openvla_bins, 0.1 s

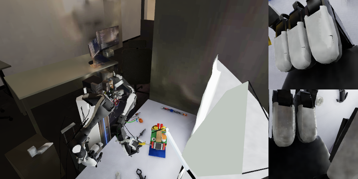R -225 404 1058, 77 -16 62, 4 -96 -29, 53, tips 32 114 77, 35 35 82, 22 77 10, 38 76 -3, 52 74 -17. L 53 400 1153, 78 -11 61, -6 97 25, 15, tips 33 -89 73, 34 -47 74, 21 -71 12, 35 -70 -1, 51 -70 -13. Camera 1092, 0 -85 -53

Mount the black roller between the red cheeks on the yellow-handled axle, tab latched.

128 128 128 128 128 128 159 128 128 128 128 128 128 128 128 128 128 128 128 128 128 128 131 128 128 128 128 128 0 128 128 128 128 128 128 128 128 128 128 128 128 128 128 128
